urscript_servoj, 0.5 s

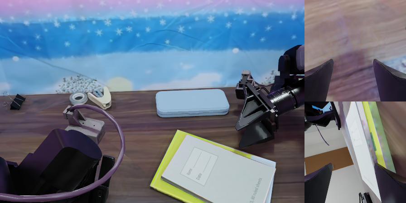R joints -1 133 87 -81 -65 -38, 298 -174 68, -22 91 -35, 7 -34 -94, 70. L joints -57 52 20 -18 -28 -30, 173 160 53, 70 -21 -68, -29 -96 0, 66. Camera -110 38 532, 75 -1 -66, -2 -100 0
servoj([-0.0261, 2.3133, 1.5255, -1.4087, -1.1331, -0.6695]) # right
rq_move(50) # right
servoj([-1.0015, 0.9099, 0.3431, -0.3218, -0.4906, -0.5280]) # left
rq_move(62) # left

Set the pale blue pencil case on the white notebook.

servoj([-0.0239, 2.3460, 1.5588, -1.4088, -1.0919, -0.6820]) # right
rq_move(60) # left
